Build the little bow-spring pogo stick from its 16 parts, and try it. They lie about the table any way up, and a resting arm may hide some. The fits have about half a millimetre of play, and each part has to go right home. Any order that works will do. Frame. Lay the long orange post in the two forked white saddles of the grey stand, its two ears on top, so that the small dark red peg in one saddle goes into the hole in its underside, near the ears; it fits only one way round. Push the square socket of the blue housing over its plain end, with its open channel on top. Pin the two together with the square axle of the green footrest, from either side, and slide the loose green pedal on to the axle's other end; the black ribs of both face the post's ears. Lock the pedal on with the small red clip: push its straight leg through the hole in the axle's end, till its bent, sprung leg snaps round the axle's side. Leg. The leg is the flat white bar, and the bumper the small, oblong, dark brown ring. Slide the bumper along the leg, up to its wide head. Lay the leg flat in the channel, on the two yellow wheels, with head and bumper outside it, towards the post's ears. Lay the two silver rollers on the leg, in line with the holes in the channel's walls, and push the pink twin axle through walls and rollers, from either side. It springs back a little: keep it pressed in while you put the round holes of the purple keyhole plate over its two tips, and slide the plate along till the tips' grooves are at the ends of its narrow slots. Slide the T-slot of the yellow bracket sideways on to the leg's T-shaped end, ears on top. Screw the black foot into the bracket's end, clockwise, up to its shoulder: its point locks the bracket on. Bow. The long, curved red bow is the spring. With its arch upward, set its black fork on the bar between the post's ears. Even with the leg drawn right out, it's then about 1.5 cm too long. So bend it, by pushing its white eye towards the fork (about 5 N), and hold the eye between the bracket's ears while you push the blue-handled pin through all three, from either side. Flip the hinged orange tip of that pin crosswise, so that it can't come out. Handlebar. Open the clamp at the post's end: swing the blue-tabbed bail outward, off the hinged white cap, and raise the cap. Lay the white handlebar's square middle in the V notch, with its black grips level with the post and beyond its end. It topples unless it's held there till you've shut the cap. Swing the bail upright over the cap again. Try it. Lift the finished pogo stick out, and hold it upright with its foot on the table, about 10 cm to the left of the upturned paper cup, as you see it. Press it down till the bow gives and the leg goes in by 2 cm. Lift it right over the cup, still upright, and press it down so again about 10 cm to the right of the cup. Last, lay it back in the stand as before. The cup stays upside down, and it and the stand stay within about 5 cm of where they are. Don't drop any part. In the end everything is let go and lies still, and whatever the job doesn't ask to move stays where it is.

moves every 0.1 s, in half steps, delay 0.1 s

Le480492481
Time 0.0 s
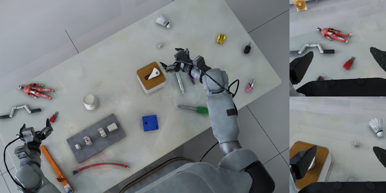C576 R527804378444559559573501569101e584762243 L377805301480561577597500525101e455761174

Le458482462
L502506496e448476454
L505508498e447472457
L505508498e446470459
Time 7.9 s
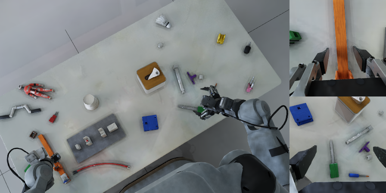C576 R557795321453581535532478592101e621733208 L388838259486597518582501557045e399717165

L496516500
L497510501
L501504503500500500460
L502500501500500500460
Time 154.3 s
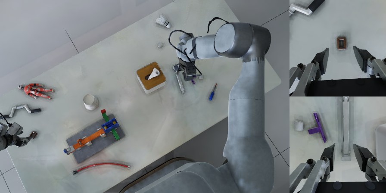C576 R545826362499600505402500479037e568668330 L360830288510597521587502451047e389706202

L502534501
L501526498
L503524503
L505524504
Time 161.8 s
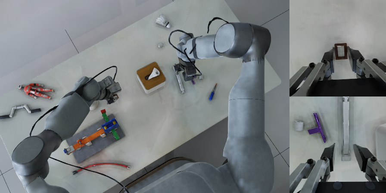C576 R545826362499600505402500479037e568668330 L464833335520597512548502412023e415713252

L503514503e510498511
L501514503e510496511
L498514504
L498512504
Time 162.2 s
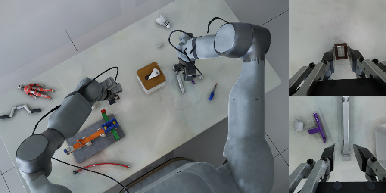C576 R545826362499600505402500479037e568668330 L465836335520597512548502412023e417714253

L501508503
hold
hold
hold
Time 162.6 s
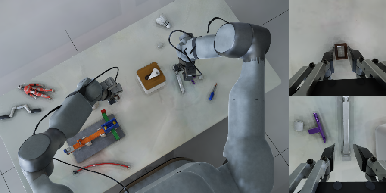C576 R545826362499600505402500479037e568668330 L465837335520597512548502412023e418714253

hold
L500504500
L500510500501502498490
L499512497
L497514497501500498490
L500514500
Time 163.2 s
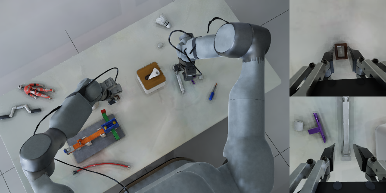C576 R545826362499600505402500479037e568668330 L465839335521597513547502412023e418715253

L498512499501500498490
L500506500
hold
hold
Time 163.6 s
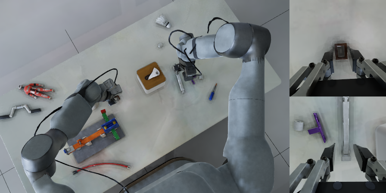C576 R545826362499600505402500479037e568668330 L465840335522597513547502412023e419716253

hold
L500500500500500500516
L500500500500500500516
L500500500500498500513
L500500500500498500505
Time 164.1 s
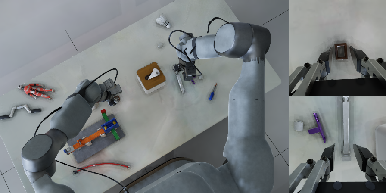C576 R545826362499600505402500479037e568668330 L465841335522597513547502412037e419716253

hold
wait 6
L493470497
L485442494
L481424498
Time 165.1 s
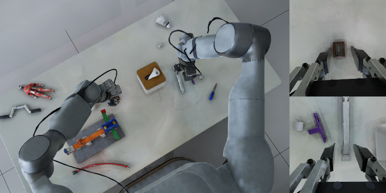C576 R545826362499600505402500479037e568668330 L463836334521597513548501412038e416714251

L492446499
L487452490
L476446479
L465436480
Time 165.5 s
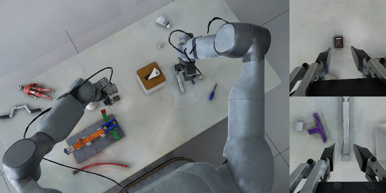C576 R545826362499600505402500479037e568668330 L459825331522597513548501412038e408707247

L479454489
L475464483
L463464471
L444458467e461452464
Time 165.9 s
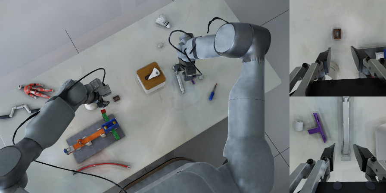C576 R545826362499600505402500479037e568668330 L452816327522597514548501412038e401701242

L465472476e476458481
L463478475
L454476465
L439474460
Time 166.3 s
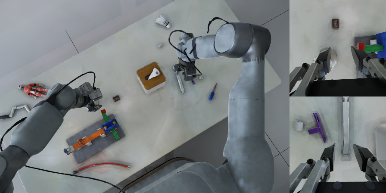C576 R545826362499600505402500479037e568668330 L443811321522597514548501412038e395694235

L462482473
L463484471
L454482465
L437480460
